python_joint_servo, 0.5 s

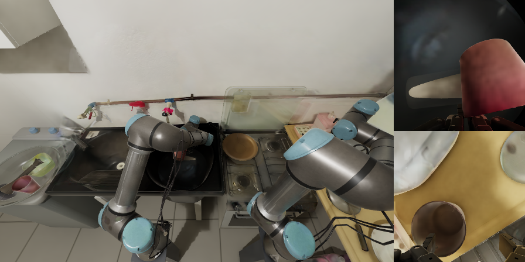R joints 40 -85 104 -116 -89 -108, 450 -635 220, 8 -8 -99, -84 53 -11, 87. L joints 64 -44 89 -120 -82 -15, 618 192 -89, -17 25 -95, 23 95 21, 9. Camera -106 58 970, 66 4 -75, 3 -100 -2
right.servo_j([0.702, -1.477, 1.819, -2.025, -1.559, -1.878])
right.gripper.move(0.087)
left.servo_j([1.112, -0.761, 1.561, -2.098, -1.427, -0.270])
left.gripper.move(0.009)

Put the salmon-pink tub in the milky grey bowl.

right.gripper.move(0.088)
left.servo_j([1.095, -0.855, 1.637, -2.081, -1.432, -0.287])
left.gripper.move(0.000)
